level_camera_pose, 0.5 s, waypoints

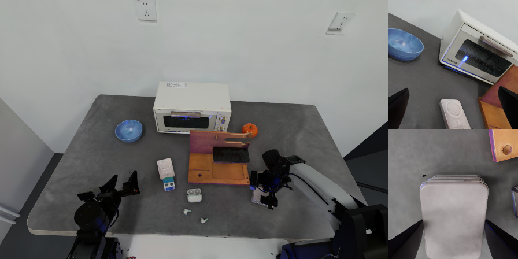R 314 761 292, 1 100 0, 29 0 96, 60. L -224 626 302, 16 16 97, 87 -50 -6, 88. Camera 812, 2 77 64, 100 -3 0
R579690323501600500529500596060 L444656325516516597587450494088

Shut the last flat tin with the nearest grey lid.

R578691323501600500529500596018
